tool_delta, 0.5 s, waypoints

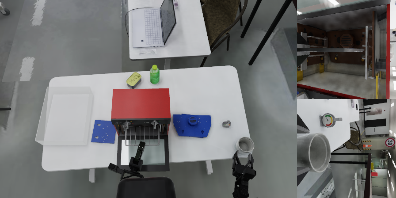R 468 1274 312, 28 17 95, 96 1 -28, 58. L -59 1199 343, 30 -1 96, 0 -100 0, 5. Camera 1329, -2 89 45, 100 2 0

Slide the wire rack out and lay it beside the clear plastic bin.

R516437462508500499458 L534497443500495500495
